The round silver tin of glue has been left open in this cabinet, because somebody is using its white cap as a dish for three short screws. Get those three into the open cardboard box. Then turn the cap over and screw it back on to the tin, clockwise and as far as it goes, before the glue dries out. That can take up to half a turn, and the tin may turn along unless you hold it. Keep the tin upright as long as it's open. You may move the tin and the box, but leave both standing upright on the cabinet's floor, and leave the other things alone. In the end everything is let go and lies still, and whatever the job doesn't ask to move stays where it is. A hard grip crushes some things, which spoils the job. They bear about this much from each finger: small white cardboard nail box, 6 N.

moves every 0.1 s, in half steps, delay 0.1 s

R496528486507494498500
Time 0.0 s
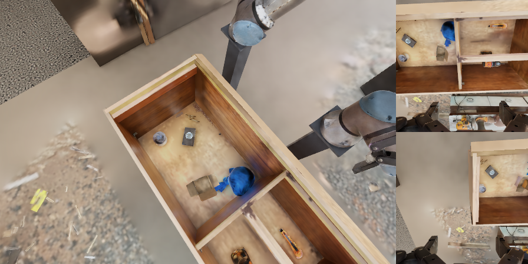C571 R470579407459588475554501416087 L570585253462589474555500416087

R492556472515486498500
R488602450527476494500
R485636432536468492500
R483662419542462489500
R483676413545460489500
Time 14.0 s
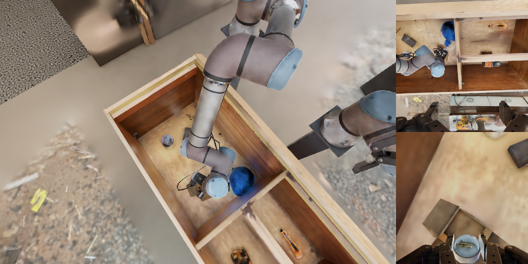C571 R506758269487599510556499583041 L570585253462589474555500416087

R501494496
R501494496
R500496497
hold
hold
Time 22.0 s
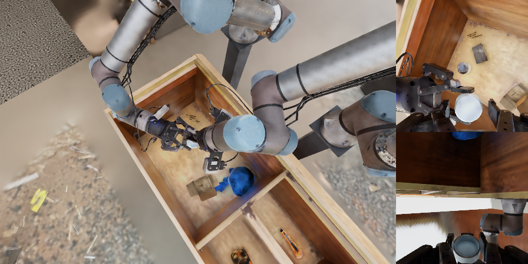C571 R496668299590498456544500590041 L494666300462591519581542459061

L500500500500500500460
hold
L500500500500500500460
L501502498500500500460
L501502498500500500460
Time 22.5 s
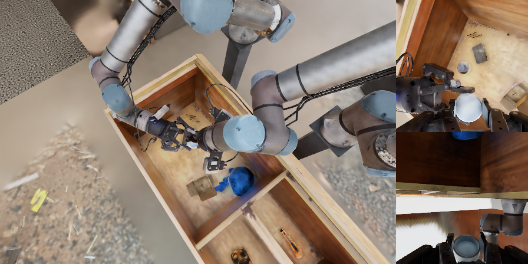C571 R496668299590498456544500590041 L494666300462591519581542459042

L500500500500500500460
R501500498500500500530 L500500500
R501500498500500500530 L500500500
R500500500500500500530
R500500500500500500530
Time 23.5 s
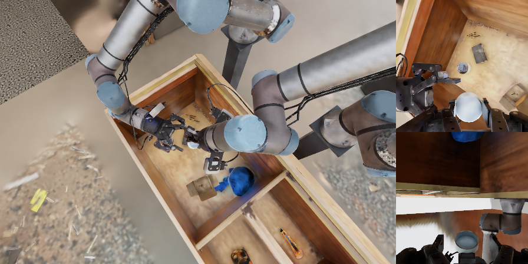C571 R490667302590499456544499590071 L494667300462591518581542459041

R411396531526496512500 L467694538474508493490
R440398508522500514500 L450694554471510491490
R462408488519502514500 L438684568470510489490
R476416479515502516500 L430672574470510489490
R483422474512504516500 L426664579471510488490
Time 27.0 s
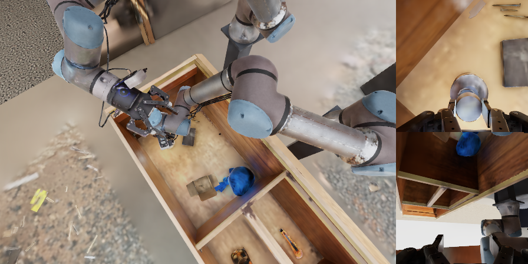C571 R482629302585533459544500590071 L452763332500600500599500483041

L500526503500472500490
L500512503500488500490
L500504503
hold
hold
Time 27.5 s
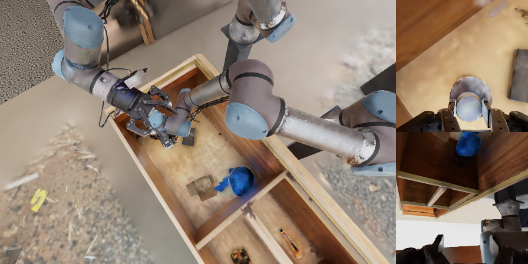C571 R482629302585533459544500590071 L452767333500600500600500500041

hold
L500498503
L499498504
L500502503
L499504502
L499508502
L500512500
L500512500
L500512500
L498512499
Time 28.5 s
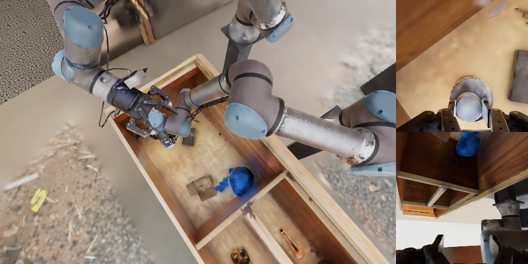C571 R482629302585533459544500590071 L452768333500600500600500500041

L498512499
L498512499
L498512499500506500490
L498512499500512500490
L498510499500526500490
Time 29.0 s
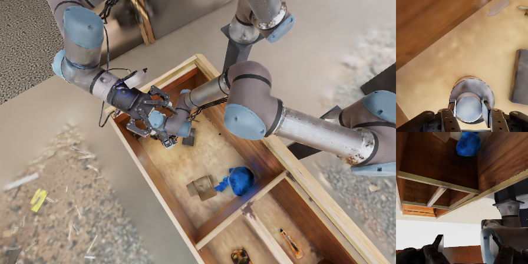C571 R482629302585533459544500590071 L452770333500600500600500499041

L498508499500536500490
L500508500500556500490
L501508498500572500490
L504508498501590498490
L504506498501602498490
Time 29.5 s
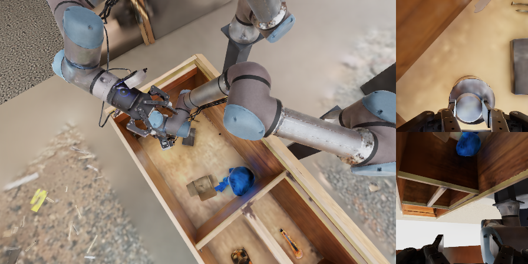C571 R482629302585533459544500590071 L451770334500600500597500477042

L505506497501610498490
L505506497500628497490
L505506497500642497490
L505506497500642497490
L504504498500634500490
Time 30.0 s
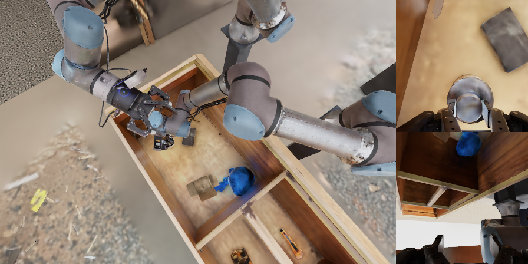C571 R482629302585533459544500590071 L451771334500600500573500432042

L504504498500628500490
L504504498500646500490
L504504498500670500490
L504504498498674499490
L504506498498662499490
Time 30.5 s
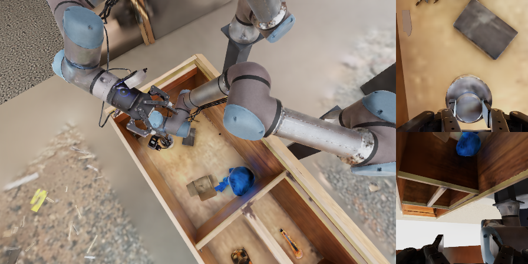C571 R482629302585533459544500590071 L451771334500600500543500410042

L504506498498652499490
L504506498498676499490
L504504498498688499490
L503504497498682499490
L503504497498642499490
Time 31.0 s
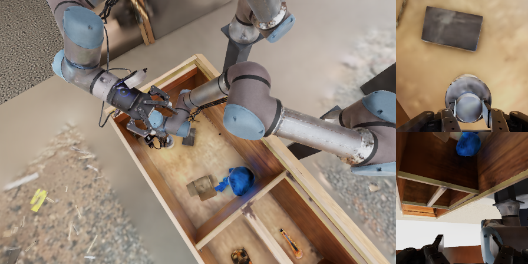C571 R482629302585533459544500590071 L451771334500600500496500400042

L504504498500602497490
L504506498500562497490
L504506498501534498490
L504506498500516500490
L504506498500508500490
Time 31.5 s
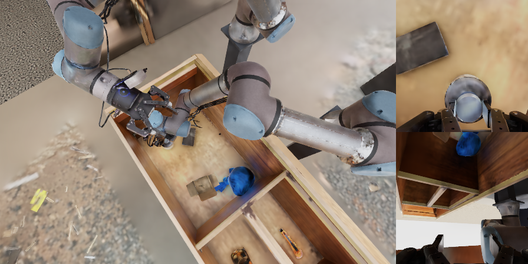C571 R482629302585533459544500590071 L451771334500600499447499415042

L504506498
L505504497
L505504497
L505504497
L505502497
L505502497
R491522516500496500515 L504492498
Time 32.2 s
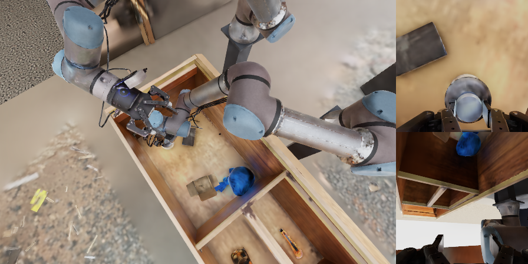C571 R482629302585533459544500590071 L451771334499600500445499416042

R482542532500492497515 L501482498
R468572557500484497515 L534446485501502498490
R460596576501480496515 L565410472506504500490
R457602579500478497505 L590384461509506502490
R458600578500478497500 L609374452510508504490
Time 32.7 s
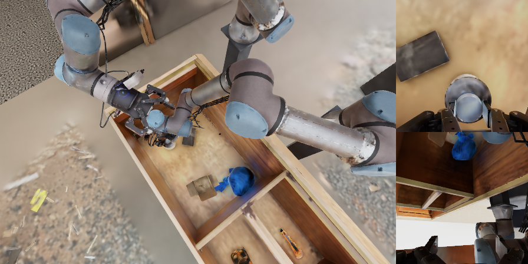C571 R479636308587532463539499592086 L455766332501600500445500417042

R461594572498478499500 L616374450509510505490
R465590565497480500500 L614376451509510505490
R469590560496480502500 L612376454506508505490
R471590557496482502500 L609376457503508505490
R475596550492482503500 L604372463502508504490
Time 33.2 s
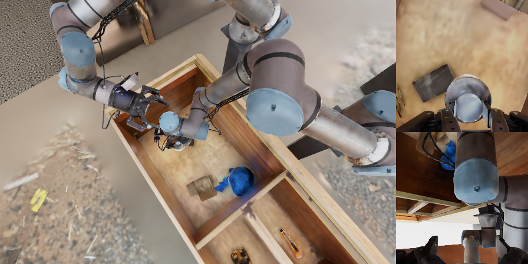C571 R473651318591531473528500596086 L472748325499600504441503419042

R480602544490482505500 L601368469499506504490
R486608541489484506500 L596364475497506503490
R490612536491484508500 L591360478496504505490
R499620534493486508500 L584356486496502505490
R506624532495488509500 L579352489
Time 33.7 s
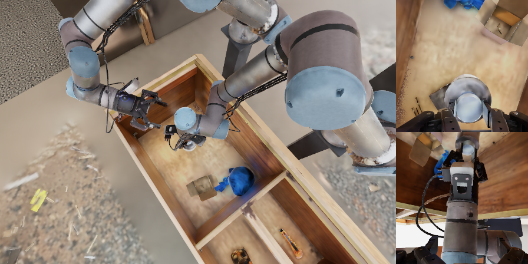C571 R470666325592533480519505598086 L487729320497600503439501421042

R531634522499492507500 L560342502497496500490
R552642514505496507500 L541334514497490497490
R577650501512504505500 L512330532495484493490
R596654491519510503500 L490328545492478491490
R575610491514510502500 L487376536495484493490
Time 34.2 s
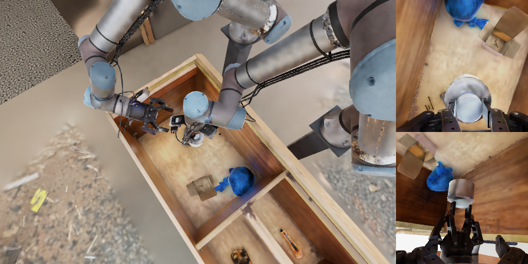C571 R475687328592537483516505599086 L495705321498600501441500419042

R546566493508508499500 L487424524495490496490
R522530496 L494462510
R510512498 L496484505
R504504498 L497492500
L497494500
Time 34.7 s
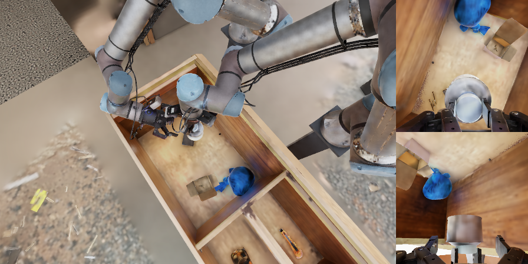C571 R482697327591538482520500598086 L493694325501600499445500416042

L497494500
L497496500
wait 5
R511504496
R525508493
R546516487
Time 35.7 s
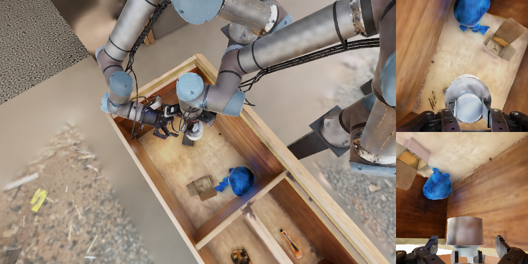C571 R483697327591537482520500598086 L493693325500600499445499416042

R561520485
R578526481
R591532478
R567524484
R540514490
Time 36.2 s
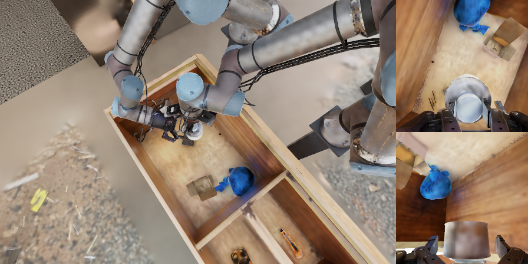C571 R493701324591537482520500598086 L493693325500600499445499416042

R518504495
R505498497
R501496498502500501460
R498496499502500501460
R498496499499500502460
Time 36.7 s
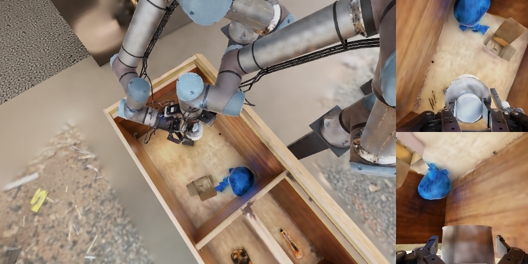C571 R497703323591537482520500598086 L493693325500600499445499416042

hold
R498498499499500502460
R498498499500500500460
R498498499500500500460
L502500501500516500490
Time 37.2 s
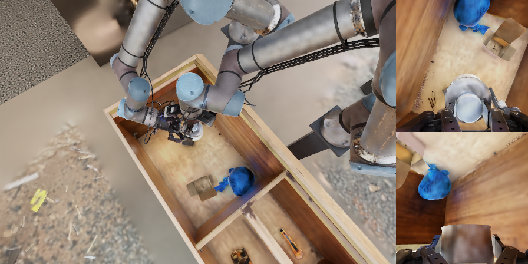C571 R496703323591538482520500598077 L493693325500600499446499416042

L502500501500532500490
L502500501500548500490
L503500500501558498490
L503500500501558498490
L503500500501554498490
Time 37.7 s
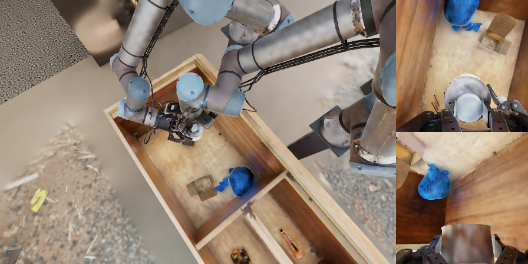C571 R496702323591538482520500598077 L493693325500600499432499427042

L502500501501540498490
L502500501500526500490
L502500501500514500490
L502500501500506500490
hold
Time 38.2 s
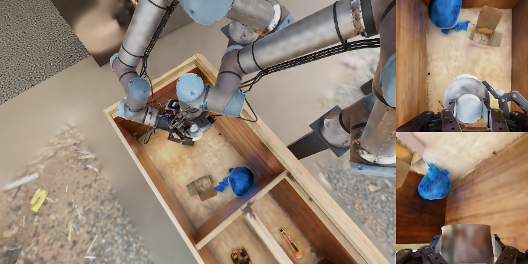C571 R496702323591538482520500598077 L493693325500600499419500441041

hold
hold
R500500500500500500514
R500500500500500500510
R476490506500500500510 L502502501
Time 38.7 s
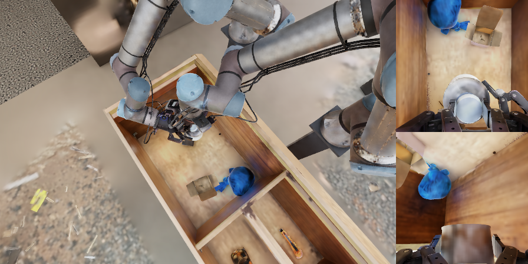C571 R496702323591538482520500598077 L493693325500600499419500441041

R452482509500500500510
R412460519499498502510 L503512500
R380448528497496503500 L504522495502500501490
R368422533492488512500 L503580487505498507490
R362400536489482519500 L503634479508494509490
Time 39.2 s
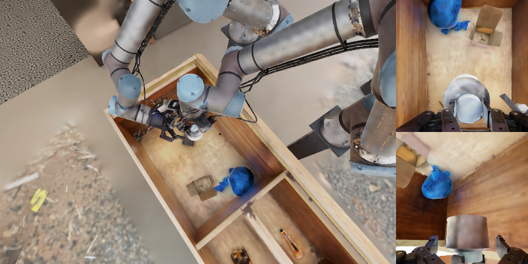C571 R487697325591538482519501598087 L493695325500600500419500441041

R383390533490484521500 L486670480506494511490
R404382528494488522500 L471690485505494510490
R434386514501494520500 L450692499502496507490
R459390504505500518500 L433688510499498504490
R480394496510506516500 L418682518
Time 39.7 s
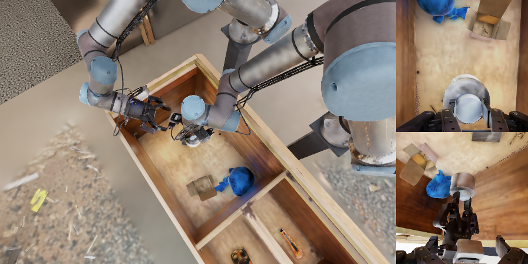C571 R471681329587547486512506599087 L490719323496600502420498439041

R494398489511508515500 L408678523
R509406487512508513500 L397670527
R523412486512508513500 L387662529501502498490
R541426480511506512500 L376648532500502497490
R552436474509506514500 L369636537498504493490
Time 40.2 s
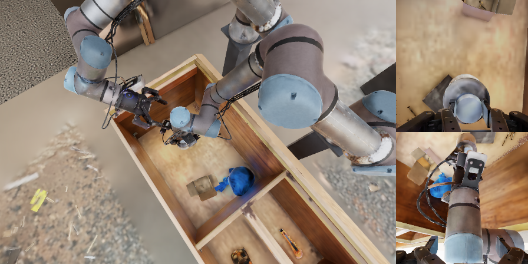C571 R470666327583554486515502599087 L476745326495600502421497439041

R566444467507504514500 L365624539497504492490
R573450463505504515500 L365616542495506490490
R574458461505504515500 L385598537495504490490
R573462463504504514500 L404584531495504493490
R559472469504504511500 L439560518497502495490
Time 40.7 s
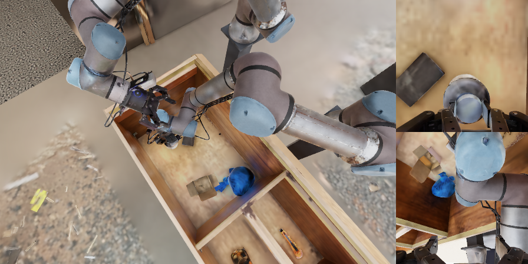C571 R480657322578561486518500598087 L456764332499600500419500441041

R546480474502502510500 L467540511
R534486482502502507500 L489524504
R526490485 L501514498
R516496490 L504508498
R510500495 L503504497
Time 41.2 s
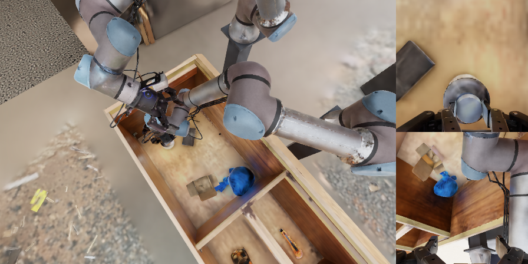C571 R487653318575565485519500598087 L451770334501600500419501442041

R504502498
hold
hold
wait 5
L500500500500500503519
L502500501502500501519
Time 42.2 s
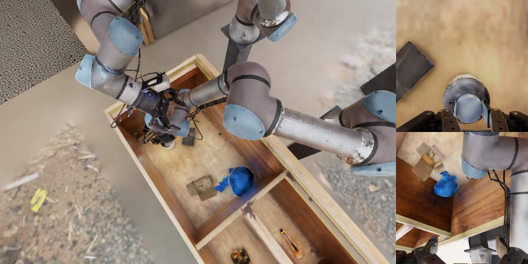C571 R487653318575565485519500598087 L451770334501600499419500442041

L500498503502500501519
L499498502500500500519
L499462502500500500518
L499428502
L499362502
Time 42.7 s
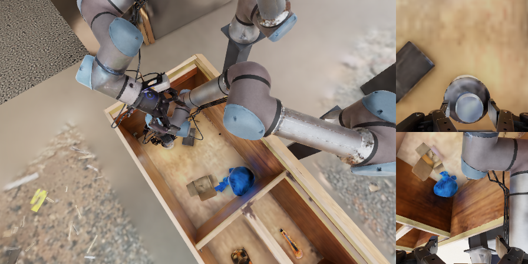C571 R487653318575565486519500598087 L451770333501600499419500442060

L500308500
L500346500
L500402500
L500450500
L500482500
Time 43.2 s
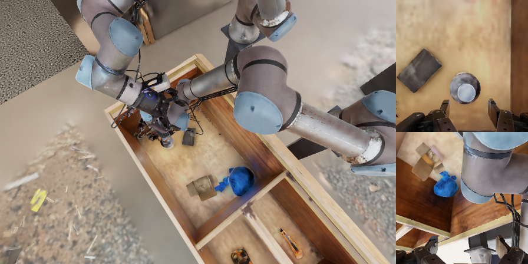C571 R487653318575565486519500598087 L451749334500600500419500442060

L500492500
hold
hold
hold
hold
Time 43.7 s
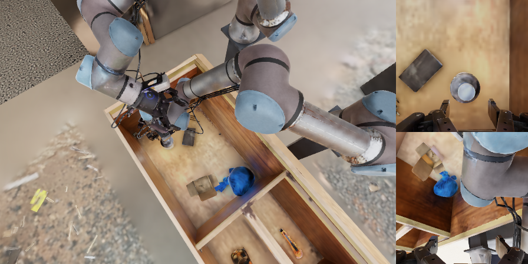C571 R487653318575565486519500598087 L451748334500600499419500442060

hold
hold
hold
hold
hold
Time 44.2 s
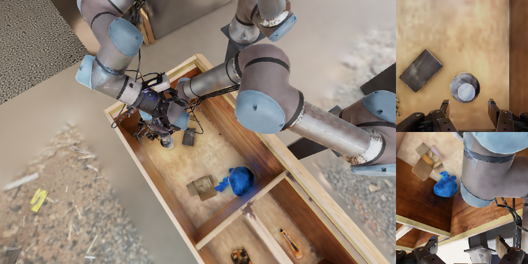C571 R487653318575565486519500598087 L451748334501600499419500442060

hold
hold
hold
hold
hold
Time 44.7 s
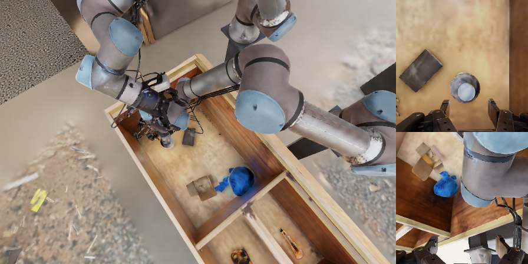C571 R487653318575565486519500598087 L451748334501600499419500442060

done
